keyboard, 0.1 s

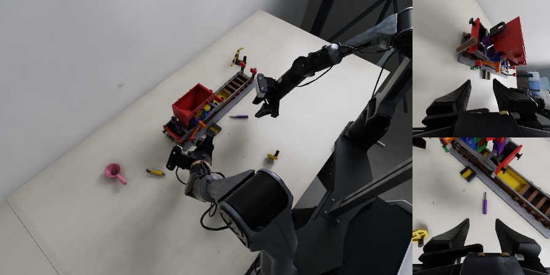R 188 731 572, -50 86 -3, -3 2 100, 56. L -18 716 399, -2 56 83, 36 -77 53, 46. Camera 797, 0 85 52, 100 0 0

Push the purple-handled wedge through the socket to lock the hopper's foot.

-
